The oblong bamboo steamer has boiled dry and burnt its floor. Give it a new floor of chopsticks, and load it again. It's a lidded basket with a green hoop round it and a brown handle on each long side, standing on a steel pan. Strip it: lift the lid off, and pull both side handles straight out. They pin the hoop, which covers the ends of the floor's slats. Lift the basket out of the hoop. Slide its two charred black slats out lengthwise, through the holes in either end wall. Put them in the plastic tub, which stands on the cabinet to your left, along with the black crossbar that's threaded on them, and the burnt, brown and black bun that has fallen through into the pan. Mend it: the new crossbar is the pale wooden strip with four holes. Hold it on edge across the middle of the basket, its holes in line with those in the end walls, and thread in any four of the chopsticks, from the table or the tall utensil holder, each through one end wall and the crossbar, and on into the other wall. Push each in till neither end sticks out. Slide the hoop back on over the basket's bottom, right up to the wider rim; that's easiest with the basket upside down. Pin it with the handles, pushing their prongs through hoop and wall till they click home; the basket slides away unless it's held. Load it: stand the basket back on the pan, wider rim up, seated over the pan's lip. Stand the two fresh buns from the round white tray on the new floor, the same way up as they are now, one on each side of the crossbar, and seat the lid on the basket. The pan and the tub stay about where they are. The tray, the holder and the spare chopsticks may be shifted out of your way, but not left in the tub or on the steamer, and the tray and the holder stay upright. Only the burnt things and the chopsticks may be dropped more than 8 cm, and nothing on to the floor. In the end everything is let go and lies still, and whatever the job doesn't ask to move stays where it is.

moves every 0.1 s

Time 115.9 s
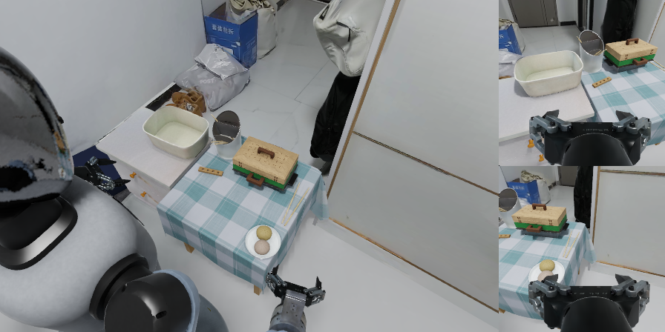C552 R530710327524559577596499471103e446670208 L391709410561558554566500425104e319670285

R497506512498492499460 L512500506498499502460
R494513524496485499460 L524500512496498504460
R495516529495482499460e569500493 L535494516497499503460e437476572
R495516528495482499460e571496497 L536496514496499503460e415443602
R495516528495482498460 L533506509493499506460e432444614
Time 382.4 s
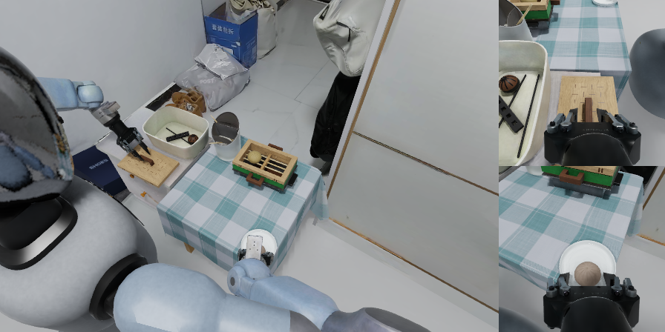C552 R502744354507582557599499489064e548628261 L393735447551582474452502412036e321621402

R502505503 L499509498
R502505503 L499509499
R502505503 L499508499
R502504504 L499508499
R502503503 L499507499
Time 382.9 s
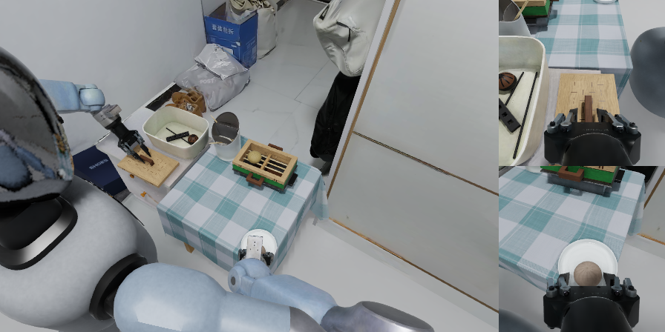C552 R503746355507582557599499489064e549629263 L393738447551582474452502412036e322622403

R502501502e499504497 L499504499
R502500501e499503496 L499503499
L499502499
L499502499
hold
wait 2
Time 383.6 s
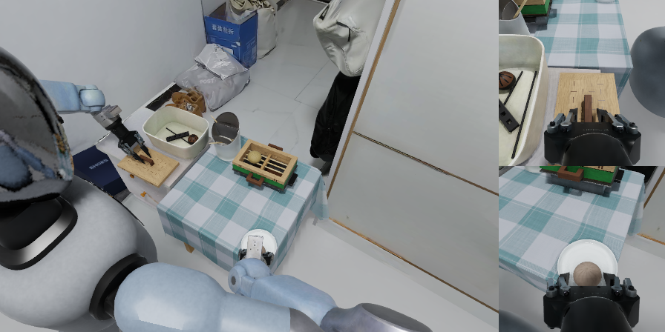C552 R503747355507582557599499489064e549630263 L393739447551582474452502412036e322622403

hold
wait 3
R500500500500500500494 L500500500500500499494
R500500500500500500494 L500500500500500499494
R500500500500500500488 L500500501500500500488
R500500500500500500488 L500500501500500500488
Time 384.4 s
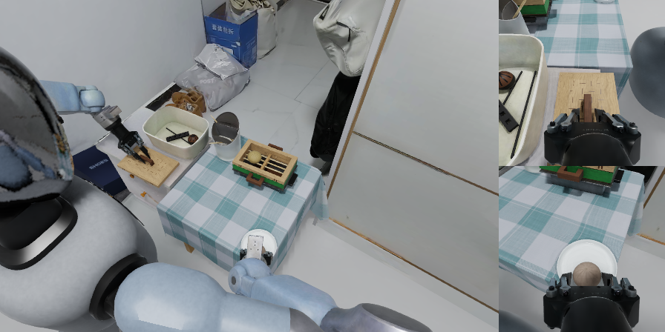C552 R503747355507582557599499489054e549630262 L393739447552581474452502413026e323622403

R500500500500500500488 L500500500500500500488
R500500500500500500488 L500500500500500500488
R500500500500500500488 L500499500500500500489
R500500500500500500488 L500499500500500500491
R500500500500500500488 L500499500500500500493
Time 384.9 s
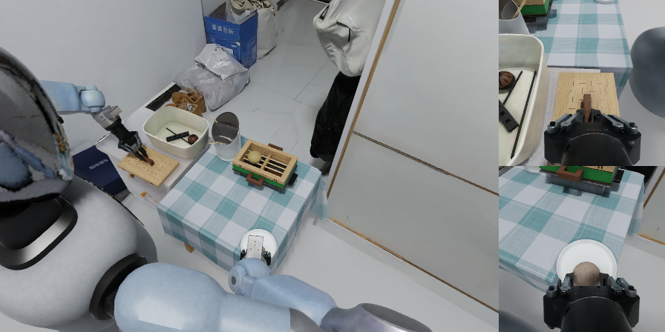C552 R503747355507582557599499489045e549630262 L393740447552581473452502413014e323622403

R500500500500500500494 L500499500500500500495
R500500500500500500494 L500499500500500500495
R500489504500500500494 L500488499500500500504
R501477508500499500504 L499477497
R503472520501496500500 L509470496
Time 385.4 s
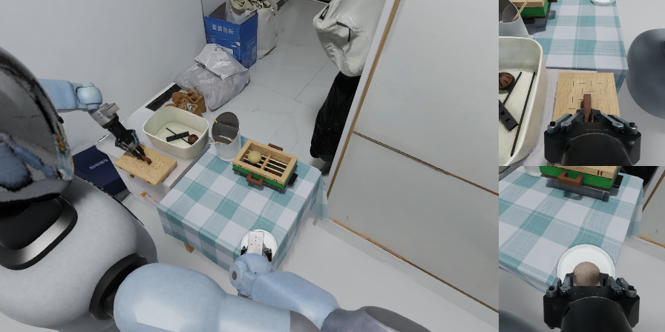C552 R503742357506583556600499491044e548627261 L392735445551582473452501412014e320620401

R504476527501493501500 L517469492
R507478531501491500500 L523470488
R510479531501491499500 L525472487
R510479531501492499500e501497503 L526472486
R509479531501492499500e501498505 L526472486e491501492
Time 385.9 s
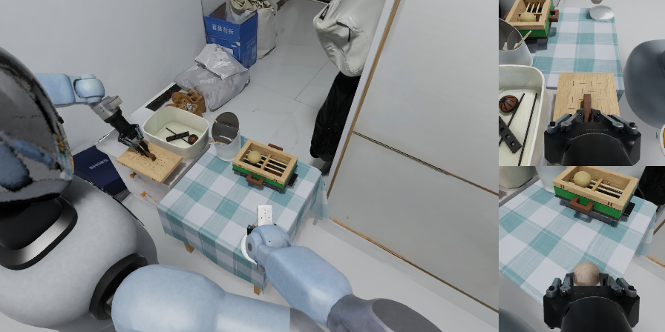C552 R506731371497582556600499507044e549623262 L401722439551582473452501412014e315617397

R508480531501492500500 L527474486500500499500e493502494
R508480531501491500500 L528476485
R510481533501491499500 L528480483
R511482533501491499500 L530480485
R511485534501490499500 L531482485
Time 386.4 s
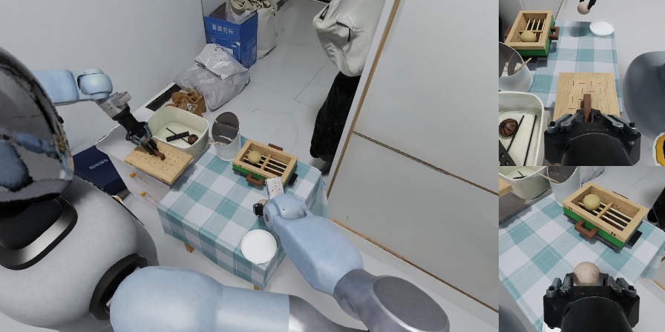C552 R509723387486582555597500525044e550621270 L414713432551582473453500412014e314617396

R512489535500491499500 L533484484
R511492536500491499500 L534488484
R512494536501490499500 L534490484500500499500
R513497536501490499500 L533492485e510506509
R513499537501491499500 L533493485e512507510
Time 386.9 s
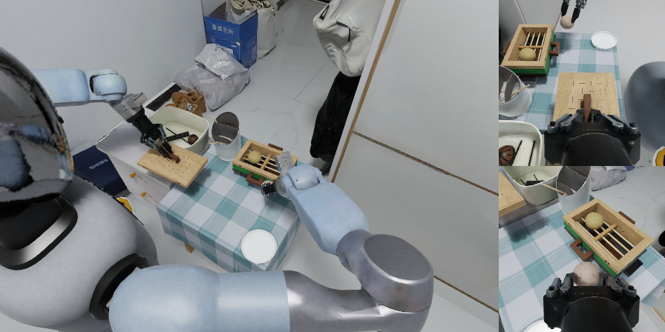C552 R512720404476582552590499543044e550618285 L429709425551582474454501411014e319617400

R512500536500491500500 L534495483
R513500535500491500500 L534496483
R514500536501491499500 L533496484
R513500536500491499500 L533496484500500500500
R513501535500490499500 L532496483
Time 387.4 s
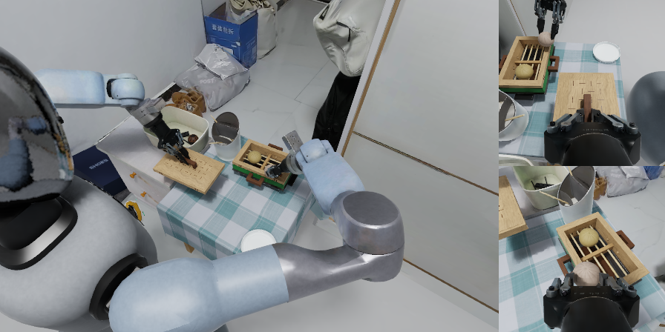C552 R515720420467582547582500558044e547618303 L444708418551582474454500411014e326617405

R514502535500490499500 L533496483e519508511
R512503520500496499500 L520497490e511508507
R510502519501497499500 L518497491
R507502519500494500500 L520497491
R506501522500494499500 L522496489
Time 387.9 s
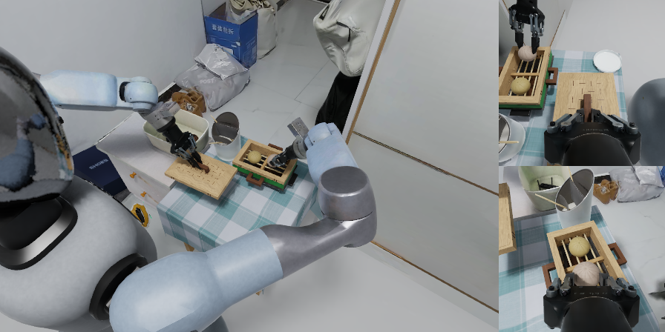C552 R518720433460582542572500569044e540620319 L456707412551582474454500411014e334619410

R507501514 L513497494
R505502505 L510498495
L511498495
L512497494
R498501500 L510497496
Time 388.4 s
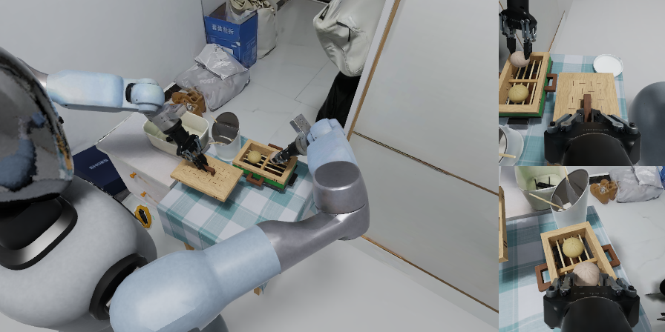C552 R520720436461582541572499570044e539621322 L461706410551582474454500411014e338620412

R498501500 L509498496e508493503
L508498497e508492503
L507497499
L508497499
L507497499
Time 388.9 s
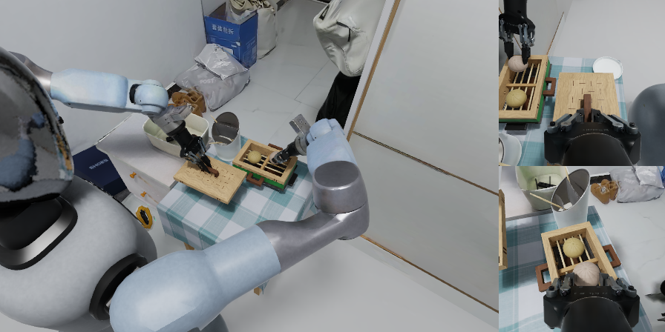C552 R520720435461582541571499570044e539621322 L464706408551582473454500411014e341618413

L504497500
L503497501
L503497501e502495501
L503497501
L502497501
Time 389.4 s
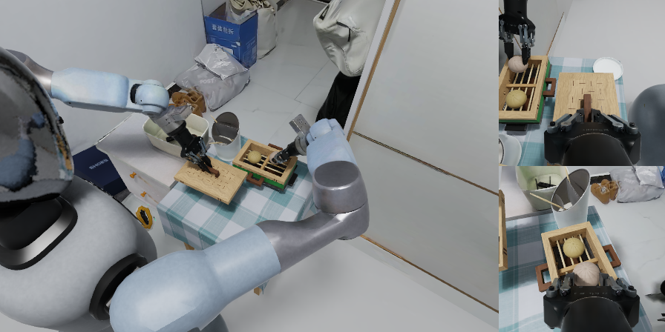C552 R520720435461582541571499570044e538621322 L464706408551582473454500411014e341617413

L502498501
L503498501
L503497501
L502497501
L502497501
L502497501
L502498501
L502498501
L502498501
L502498501
R500509499 L502498501
R499516499 L501498501
R500517498
R501513500
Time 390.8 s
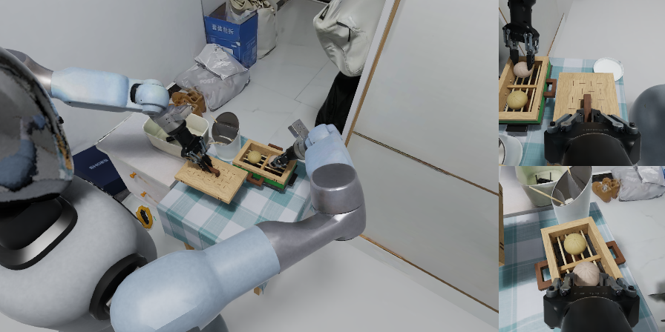C552 R519725435460582541571499570044e538624323 L465706408551582474454500411014e341617413

R502510501
R501509500
R502507500
R502505500
R502505500
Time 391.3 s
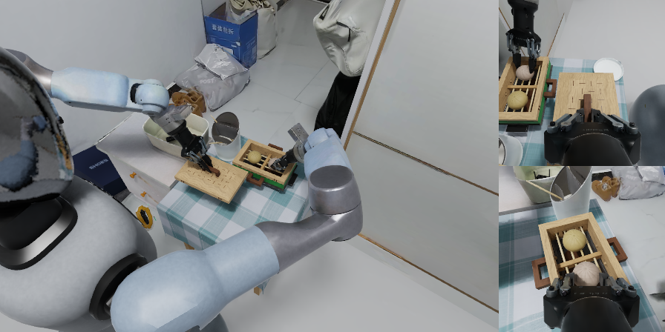C552 R519729435460582541571499570044e537626324 L465706408551582474454500411014e341617413

R501506501
R501507501
R502505500
R503502500
R502501500
